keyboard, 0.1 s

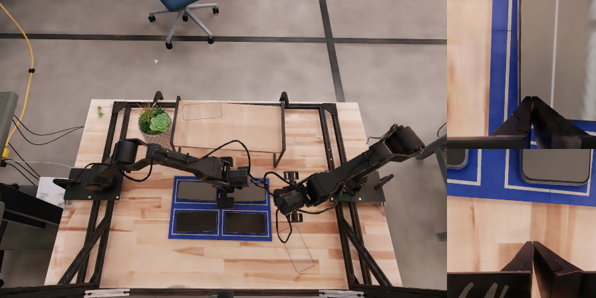R 232 986 255, -26 95 19, -3 -20 98, 0. L 31 1002 306, 25 96 13, 3 13 -99, 0. Camera 1028, 1 91 42, 100 -1 0

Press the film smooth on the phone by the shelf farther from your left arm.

L> d2 r8 l1
